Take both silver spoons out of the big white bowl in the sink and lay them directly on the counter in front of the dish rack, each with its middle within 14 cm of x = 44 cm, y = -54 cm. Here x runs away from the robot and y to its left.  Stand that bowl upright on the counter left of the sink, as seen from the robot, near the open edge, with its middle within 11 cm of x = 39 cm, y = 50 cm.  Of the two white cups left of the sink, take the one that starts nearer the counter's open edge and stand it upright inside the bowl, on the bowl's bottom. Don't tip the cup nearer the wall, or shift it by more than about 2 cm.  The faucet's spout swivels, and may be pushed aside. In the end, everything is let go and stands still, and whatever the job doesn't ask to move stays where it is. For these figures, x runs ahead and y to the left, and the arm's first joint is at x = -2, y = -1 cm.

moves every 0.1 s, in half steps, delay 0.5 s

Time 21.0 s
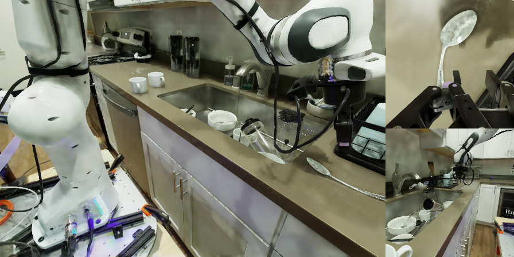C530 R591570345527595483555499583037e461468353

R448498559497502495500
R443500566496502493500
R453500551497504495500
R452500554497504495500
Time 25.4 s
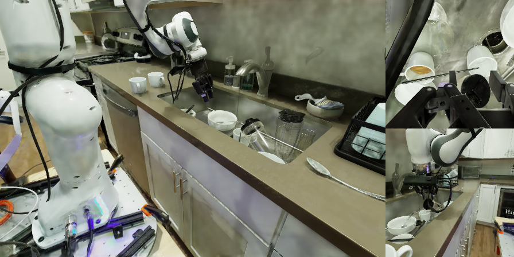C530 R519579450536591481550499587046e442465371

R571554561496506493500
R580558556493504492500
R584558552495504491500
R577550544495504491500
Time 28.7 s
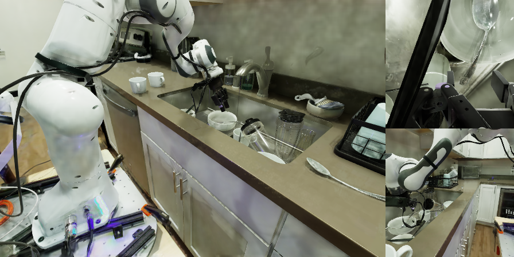C530 R544602473541588476551500586051e463489397

R532520487501526502500
R550532486501538502500
R561542491502544503500
R562556495502544503500
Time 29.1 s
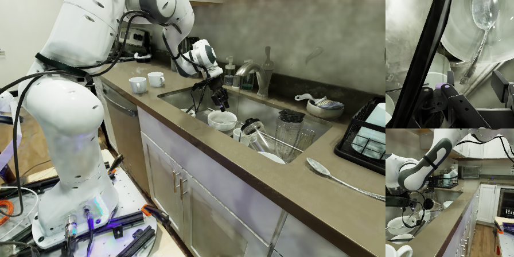C530 R544602472541588476551499586051e463489397

R557560500505540504500
R542554506505528504500
R532550508505518504500
R524542505503510505500
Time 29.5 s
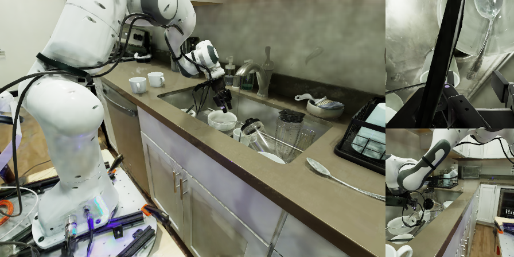C530 R549603468538587470563499578051e465492399

R516538505503506505500
R514532504504504507500
R511530503504504507500
R509528504506504506500
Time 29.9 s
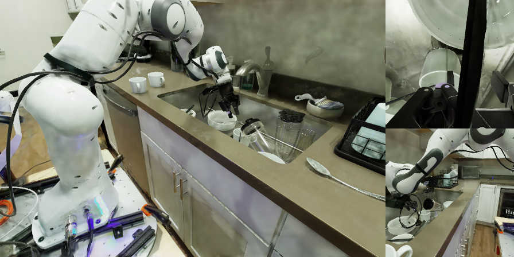C530 R556610466534587464574499567051e469500402

R509528504506502506500
R508528507506502506500
R509526509506502506500
R509524511506502503500
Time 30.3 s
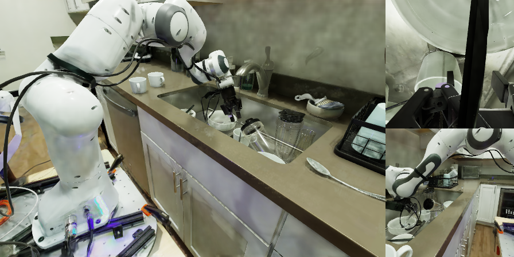C530 R558614465533587463575499566051e471504403

R507520512506500503500
R505518513507500505500
R505514513507500505500
R506514515507500505500
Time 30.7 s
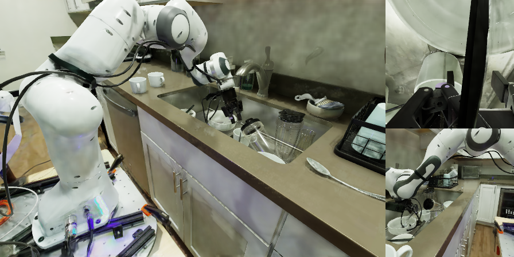C530 R559616463532587462576500565051e472505403

R506514515507500505500
R505512513506500503500
R505510509
R500506504
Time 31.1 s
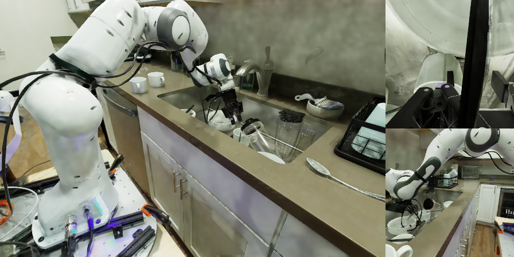C530 R559617463532587462576500565051e472506403

hold
hold
hold
hold
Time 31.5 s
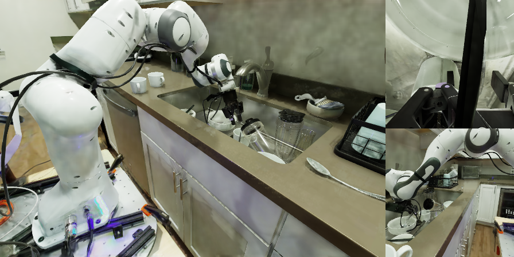C530 R560618464531588464577499564051e473507403

hold
hold
R497498499500500500460
R497498499500500500460
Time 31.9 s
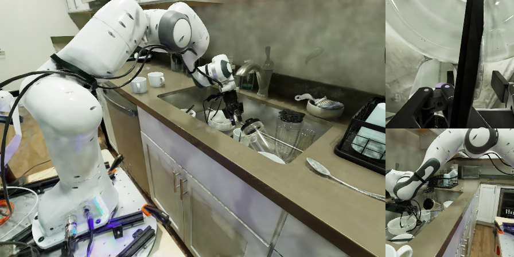C530 R560619465531588465576499565051e473507404

R499498498500500500460
R499498498500500500462
R499498498500500500471
R499498498500500500481
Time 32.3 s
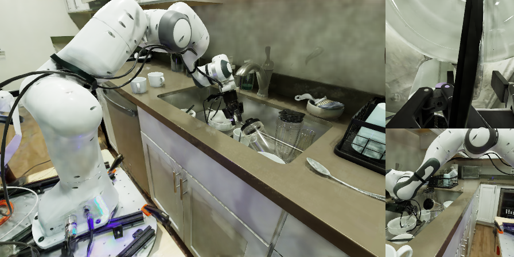C530 R560619465531588465576499565049e473507404

R499498498500500500481
R499498498500500500481
hold
hold
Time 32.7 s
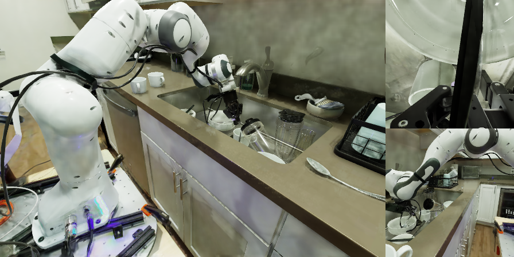C530 R560619465531588465576499565019e473507403

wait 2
R499482498
R499468498
R499438498
R497416495
R484402493
R473396492
R447398491
R425400489
R400402476496502505490
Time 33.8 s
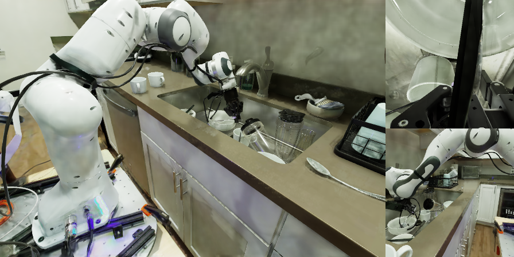C530 R561613466532589466576498565019e472505402

R378400462
R366404444497502504490
R361408431500502504490
R379422419
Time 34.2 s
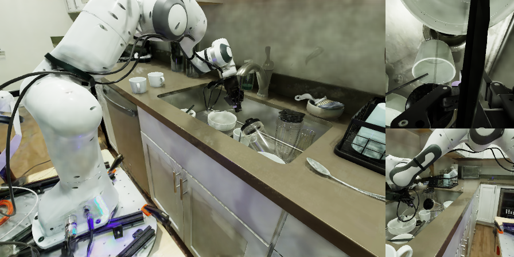C530 R558598468532589467575497566019e468496399

R398434412
R427448401501506502490
R445460398503506501490
R469470391505504502490
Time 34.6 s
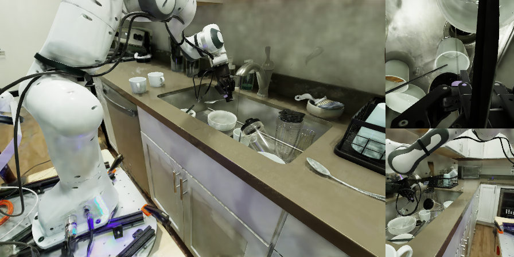C530 R542584466530590468574499567019e460484393

R489476389505504502490
R501480387505502502490
R503486416
R508490420505500502490
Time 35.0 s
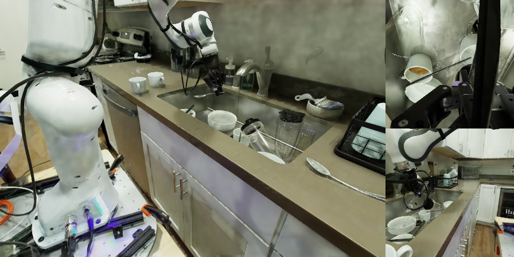C530 R530574455528590468574501567019e451472382

R515494421506498503490
R522494412506498503490
R521494427506500503490
R524494425506500503490
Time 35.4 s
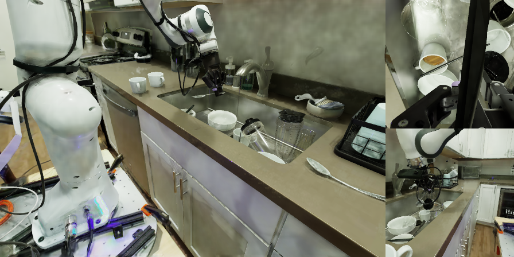C530 R530571440528591468575500566019e446466373

R527496425506498503490
R534498417506498503490
R527498434
R530498431
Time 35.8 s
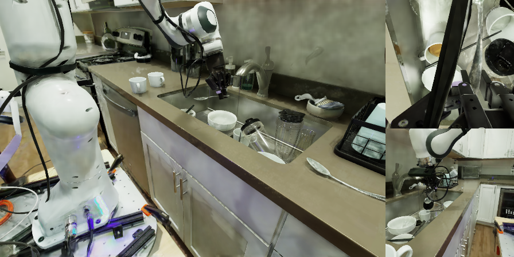C530 R534570429527592470574500567019e443464367

R532498430
R536498421505498502490
R530498435
R533496431505498502490
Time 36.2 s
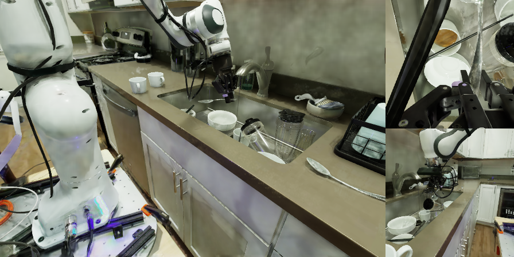C530 R539570418525592472574500567019e441462362

R534496429506498503490
R539498421506498503490
R530498435
R531498432
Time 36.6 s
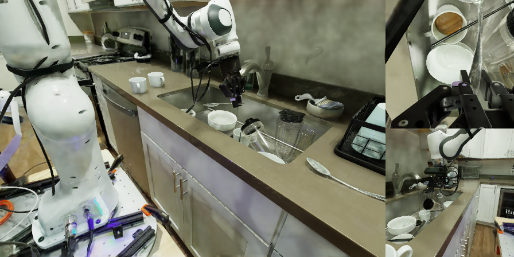C530 R544570408525593473574500568019e441461359

R533498431504500503490
R538498424506498503490
R531498437505500502490
R534498433505500502490
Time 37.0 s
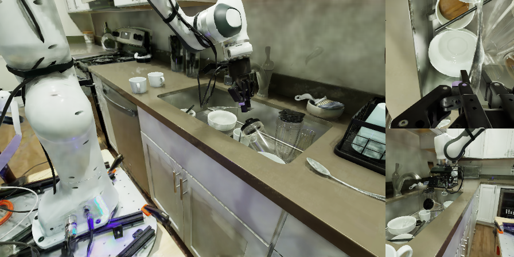C530 R549570397524594474573500568019e440461356

R535498432504498503490
R540500425506498503490
R534500438
R539500435
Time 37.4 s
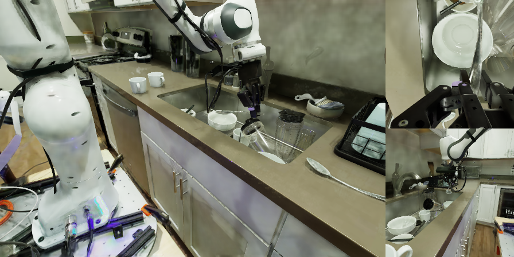C530 R554570386523594476573500568019e441461354

R544500432504500503490
R549502424
R546502438
R554502436501498502490
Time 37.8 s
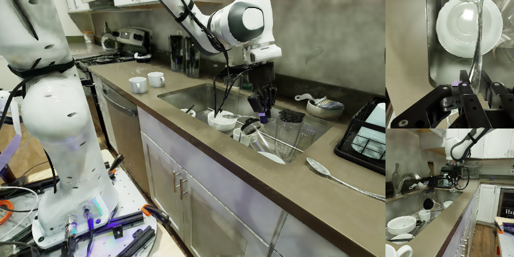C530 R559570376521595478572500569019e442461352

R557504434502498503490
R565504423
R558504436
R561504432501500502490
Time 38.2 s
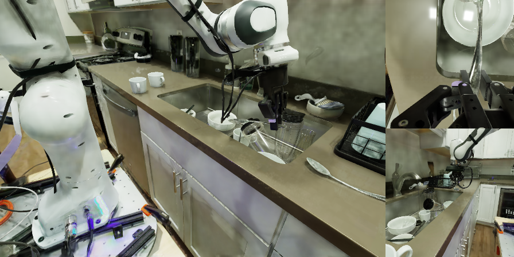C530 R563569365520596480572499569019e443461351

R561504432
R566502422502498503490
R557502434
R560502430
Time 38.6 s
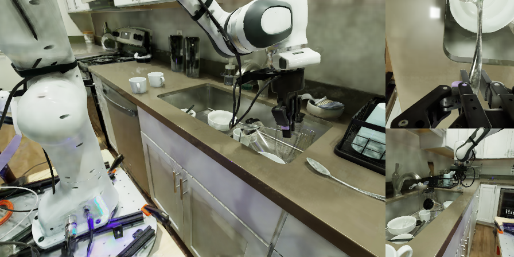C530 R568569355519596481572499570019e445462350

R560504427501500502490
R565504420
R559504433
R560504427499500503490
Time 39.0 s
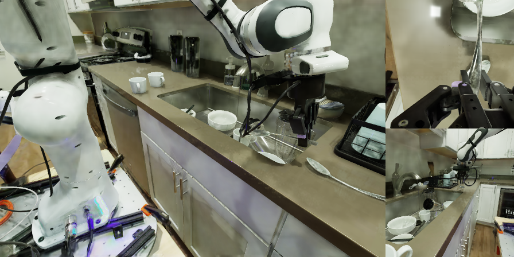C530 R573569345518597483571499570019e450463350

R562504426500498504490
R566504417
R555506430
R552514430499500507490
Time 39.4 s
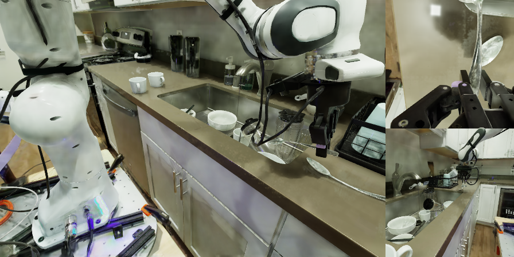C530 R578569334518597485571498570019e455465350

R553522431499500507490
R548522439501500506490
R543530446
R539536455
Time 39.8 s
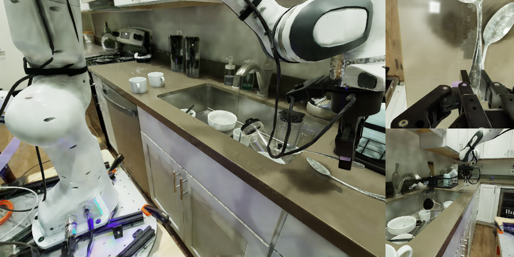C530 R585569324518597486570497571019e460468349

R534542470
R529542479
R526540485
R525530491
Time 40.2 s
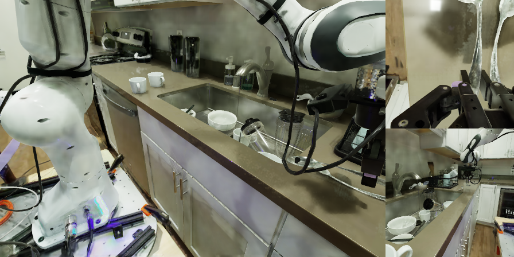C530 R589572315517598487570497571019e467471348

R524524494
R522520495
R522520495
R520522496
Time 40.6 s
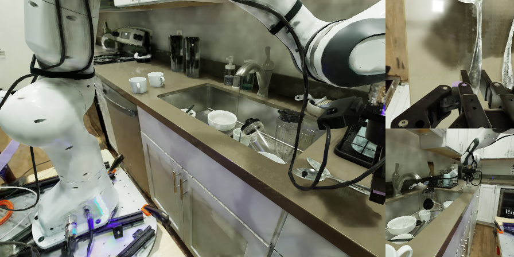C530 R591578311515598487570498571019e471474348

R520520496
R519518496
R519516496
R519512496
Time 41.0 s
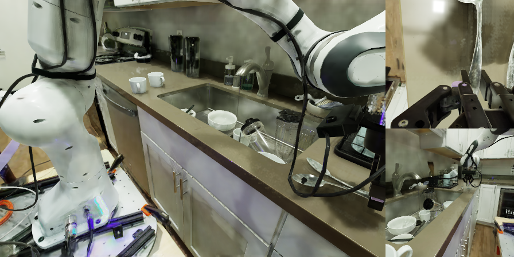C530 R591581311515598487570499571019e473475348

R519508496
R516506496
R516506496
R516506496499500498519
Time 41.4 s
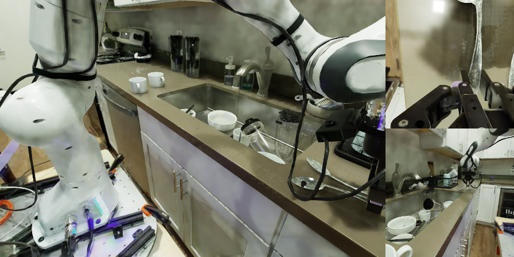C530 R592583311515598487570499571019e474476348

R517506497499500498519
R516504496498500501519
R512504498498500501511
R508502498
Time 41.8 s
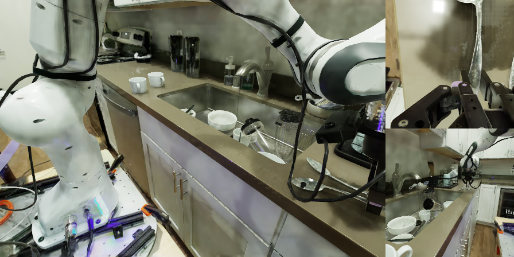C530 R592583311515598487570499571019e474476348

hold
hold
R496498500
R496498500
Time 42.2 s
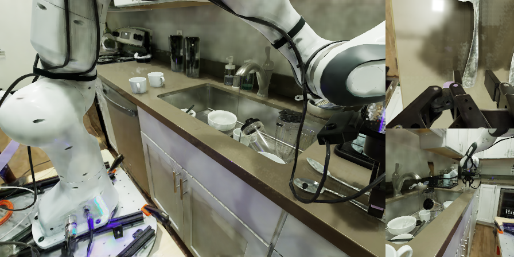C530 R593584311516598486570499571038e475477348

R494498501
R494498501
R497498502
R497498502
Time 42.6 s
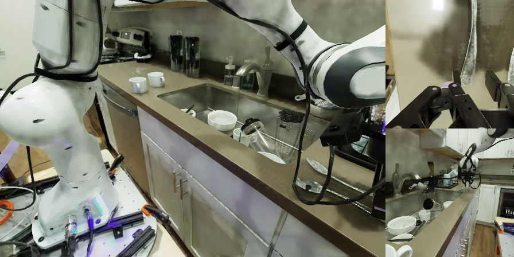C530 R594584310516598486570499571038e476478348

hold
hold
hold
R498476501
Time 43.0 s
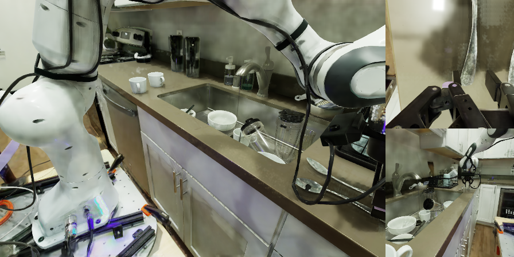C530 R594584310515598486570499571038e476478348

R498456501
R494434506
R489418509
R480424513
R474434519
R466450526497498502500
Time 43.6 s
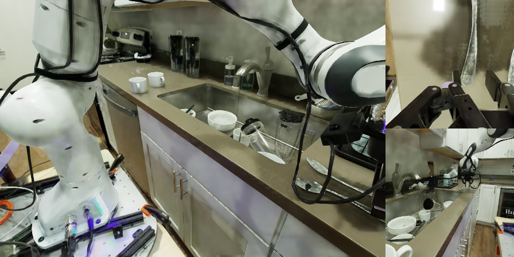C530 R594583310515598486570499571038e475477348

R462462530497496502500
R446474546497496502500
R432482559497496502500
R438490548
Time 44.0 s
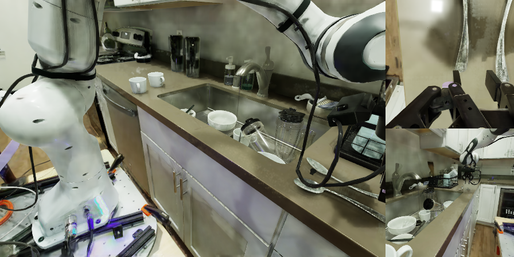C530 R594572312515598488570498571038e472474348

R431494557497496502500
R426496560
R419498568497494502500
R429498558
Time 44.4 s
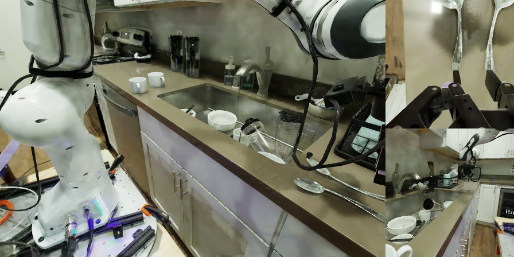C530 R590567318515598488568499574038e467471348

R427498559497496499500
R426498560497496499500
R420498565497494499500
R432498554
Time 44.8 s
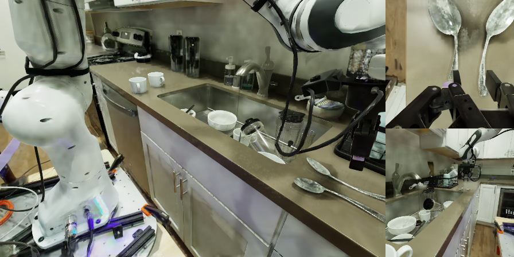C530 R583565327513598488565500576038e460467349

R429498558497496499500
R427498559497496499500
R421498567497494499500
R432500554
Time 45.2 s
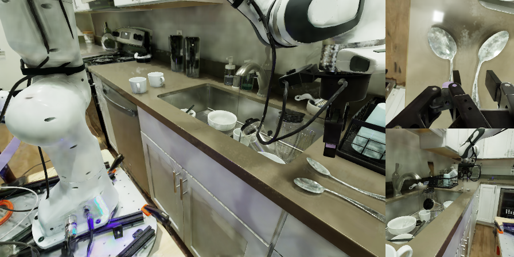C530 R575565336512599489563501578038e453464349

R430498555497496499500
R428498556497496499500
R421500564497494502500
R433500553
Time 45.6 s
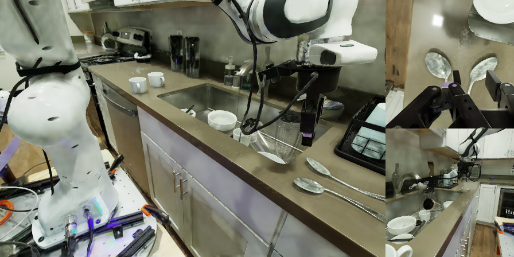C530 R567564346512599489560502580038e446462348

R432500554497496499500
R432500554497496499500
R424500561497494499500
R436500549
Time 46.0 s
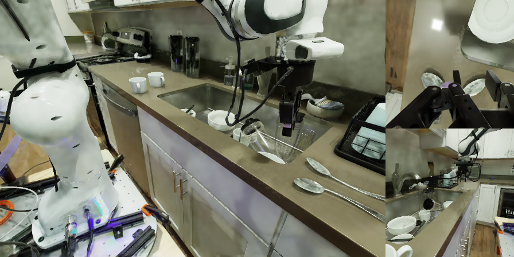C530 R559563355511599489557502582038e439460348

R434500550496496497500
R433500553496496497500
R426500560497494499500
R438502548
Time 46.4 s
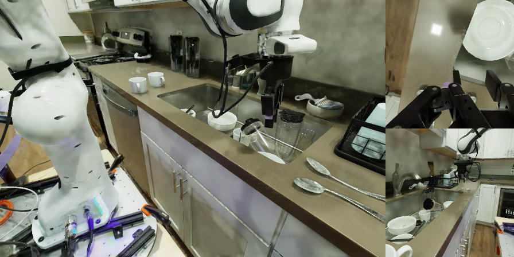C530 R551563364510599490554503584038e434459347

R436500549497496499500
R435500552497496499500
R428502561497494499500
R439502550
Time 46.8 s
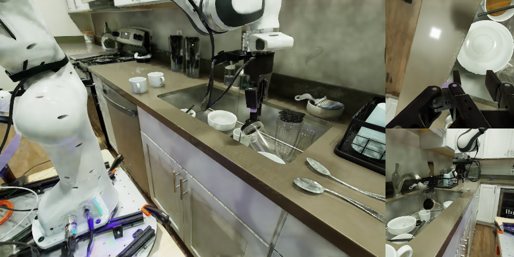C530 R543562374509599490551504586038e429459346

R436502554499496498500
R434502555500496500500
R428502563500496500500
R440504552
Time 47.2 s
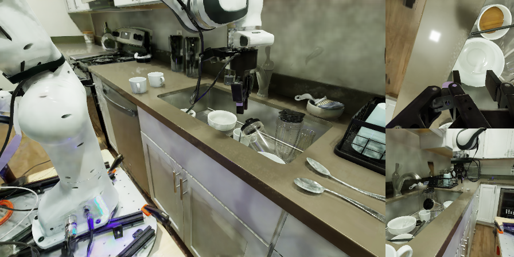C530 R536561383509599489547505588038e425459345

R436504554503498501500
R435504557503498501500
R429502565501496502500
R440502552
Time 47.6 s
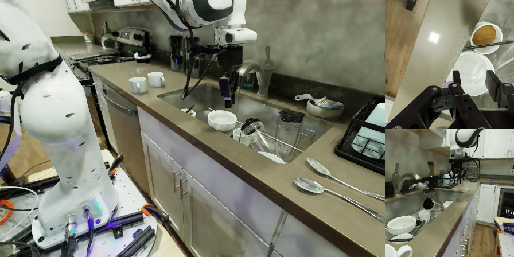C530 R528560392509599488543507590038e421459344

R439502555501498502500
R437502556503498501500
R432502563503496501500
R441502551
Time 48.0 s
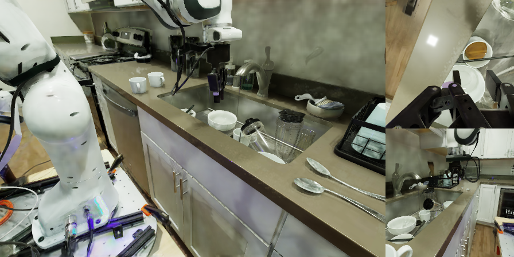C530 R520560401508599489540507591038e419459344

R441502554501498502500
R440502556501498502500
R435500564501496502500
R448498554
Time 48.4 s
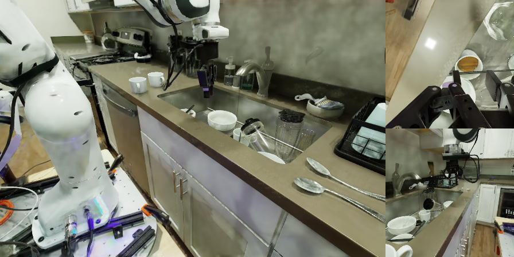C530 R512559410508599489537507593038e418459344

R447496557501498502500
R447496561502498503500
R441498572500498504500
R453500560
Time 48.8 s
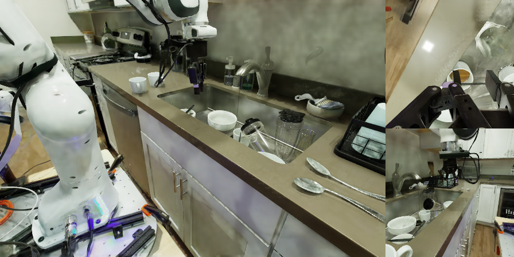C530 R504559419508599489533507594038e417459344

R451502564499498503500
R451504568499498503500
R444504577500496504500
R454504565
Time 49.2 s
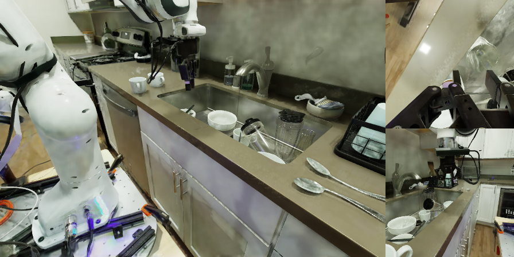C530 R495558427507599490529507595038e417459345

R452504566498498505500
R451504568
R444502577498498505500
R454504565
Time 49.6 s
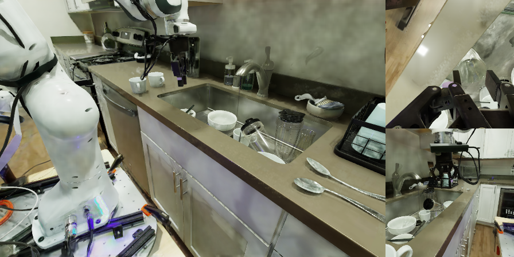C530 R488557436507599491526507596038e418459347

R451504568499498503500
R450506571499498503500
R443506578498498505500
R454506565
